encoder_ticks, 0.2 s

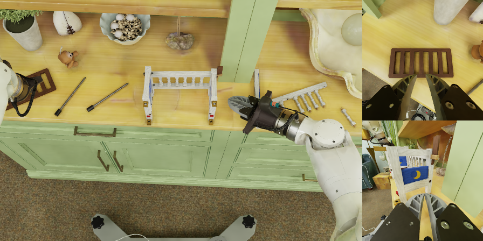R joints -54 -45 38 -52 50 -14 52, 578 -175 54, 52 81 -26, 84 -54 0, 0. L joints 25 -44 -24 -51 -117 50 47, 611 447 49, 35 18 -92, 45 -89 0, 18. Camera 85 -26 1048, 40 0 -92, 0 -100 0
1437,1535,2485,1462,2613,1889,2639,0,2329,1544,1780,1468,719,2614,2584,18

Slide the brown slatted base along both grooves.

1437,1535,2485,1462,2613,1889,2639,0,2318,1523,1830,1516,735,2600,2529,18
